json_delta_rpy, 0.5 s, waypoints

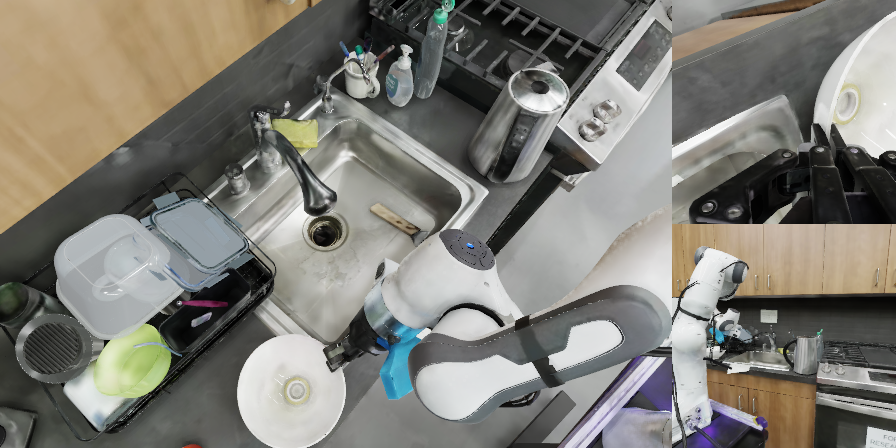R 460 351 214, 9 51 -85, 16 84 52, 6. Camera 371 430 977, 34 -29 -89, -64 -77 1

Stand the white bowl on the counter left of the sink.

{"arm": {"position": {"x": 10.3, "y": 49.3, "z": 0.4}, "rotation": {"roll": 2.4, "pitch": -0.6, "yaw": 0.7}, "grip": 0.00}}
